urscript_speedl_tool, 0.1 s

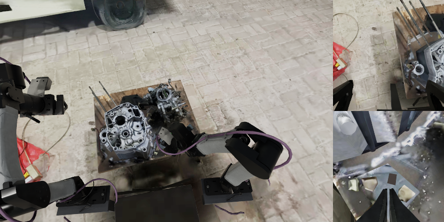R -13 842 327, -60 75 28, 42 0 91, 2. L -421 569 361, -4 89 46, 100 0 8, 90. Camera 872, 0 85 52, 100 0 0

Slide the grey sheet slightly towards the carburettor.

speedl(in_tool([-0.017, 0.003, 0.021, -0.06, -0.01, 0.05]), a=5) # right
rq_move(250) # right
speedl(in_tool([0.000, 0.000, 0.000, 0.00, 0.00, 0.00]), a=5) # left
rq_move(0) # left
